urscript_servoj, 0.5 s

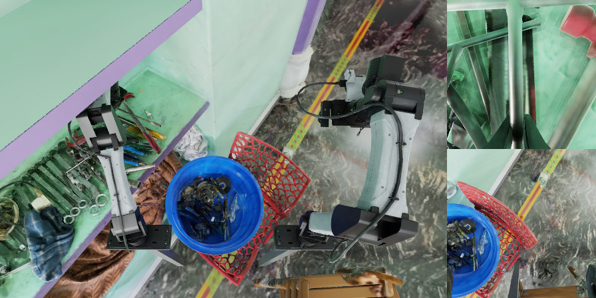R joints -13 76 99 -84 -6 -11, 273 -325 306, 47 0 -88, -1 -100 -1, 98. L joints 14 145 142 -81 -15 -47, 485 444 76, 4 28 -96, 88 -46 -10, 8. Camera -146 6 868, 49 -1 -87, 0 -100 1
servoj([-0.2331, 1.3348, 1.7221, -1.4720, -0.1093, -0.1927]) # right
rq_move(0) # right
servoj([0.2428, 2.5357, 2.4799, -1.4075, -0.2623, -0.8181]) # left
rq_move(233) # left

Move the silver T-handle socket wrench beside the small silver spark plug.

servoj([0.1716, 2.5095, 2.4593, -1.3736, -0.2883, -0.7727]) # left
rq_move(255) # left
